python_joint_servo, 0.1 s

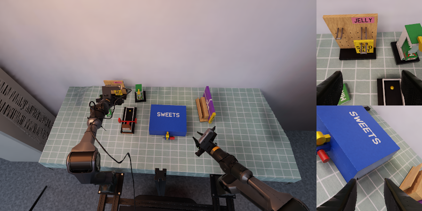R joints 32 49 -6 6 -11 -35, 214 -159 152, 74 47 -48, 67 -61 43, 29. L joints 4 85 -57 -17 19 17, 416 300 214, 74 -2 -67, -3 -100 -1, 64. Camera -126 20 1053, 50 3 -86, 2 -100 -2
right.servo_j([0.555, 0.856, -0.109, 0.099, -0.191, -0.616])
right.gripper.move(0.029)
left.servo_j([0.065, 1.487, -1.002, -0.301, 0.332, 0.300])
left.gripper.move(0.064)

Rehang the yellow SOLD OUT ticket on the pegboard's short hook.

right.servo_j([0.623, 0.964, -0.146, 0.163, -0.248, -0.747])
left.servo_j([0.082, 1.620, -1.101, -0.362, 0.312, 0.352])
left.gripper.move(0.063)
